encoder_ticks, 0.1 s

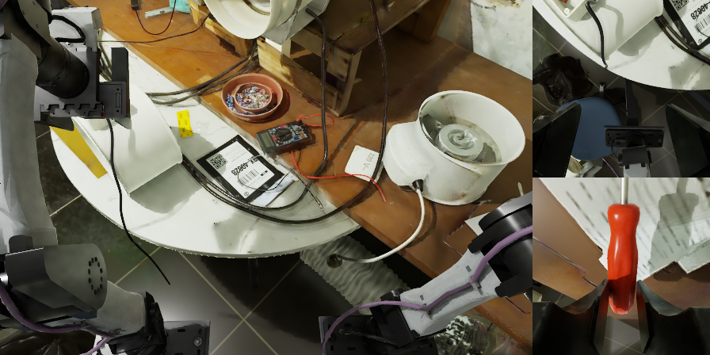R joints -77 100 76 -59 -18 -64, 97 -522 63, 32 -3 -95, -19 -98 -4, 28. L joints 11 84 109 -86 5 9, 273 253 288, 49 1 -87, 0 -100 0, 87. Camera -118 5 697, 56 -2 -83, -3 -100 0
1177,3190,2912,1372,1844,1319,28,2173,3005,3294,1067,2104,2154,87

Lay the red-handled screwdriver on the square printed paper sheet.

1193,3235,2936,1414,1842,1335,12,2173,3005,3294,1067,2104,2154,87
